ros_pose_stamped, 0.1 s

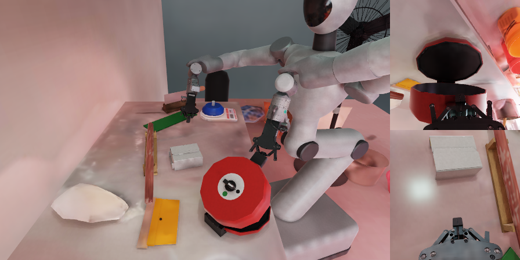R 496 -225 112, 30 56 -77, 95 -19 23, 0. L 367 222 170, 40 29 -87, -58 82 1, 0. Camera 762 745 646, -25 -82 -51, -95 30 -1
right_pose: {position: {x: 0.4964, y: -0.2253, z: 0.1120}, orientation: {x: -0.703, y: -0.625, z: -0.319, w: 0.117}}
right_gripper: {position: 0.0000}
left_pose: {position: {x: 0.3669, y: 0.2218, z: 0.1703}, orientation: {x: -0.291, y: 0.921, z: 0.082, w: 0.245}}
left_gripper: {position: 0.0000}

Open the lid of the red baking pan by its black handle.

right_pose: {position: {x: 0.5179, y: -0.2030, z: 0.1097}, orientation: {x: -0.682, y: -0.643, z: -0.327, w: 0.122}}
left_pose: {position: {x: 0.3847, y: 0.2295, z: 0.1921}, orientation: {x: -0.294, y: 0.920, z: 0.081, w: 0.246}}
